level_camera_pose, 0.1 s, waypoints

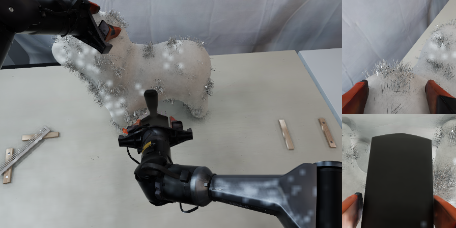R -23 528 324, -5 54 84, -99 6 -10, 68. L -133 332 464, 45 54 71, 68 31 -66, 59. Camera 701, 3 83 56, 100 -3 0
R494632331495554584401506490068 L467583366545554571568531434059

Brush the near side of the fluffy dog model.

R512622334498558581401510490028 L467586365545557569568528433060
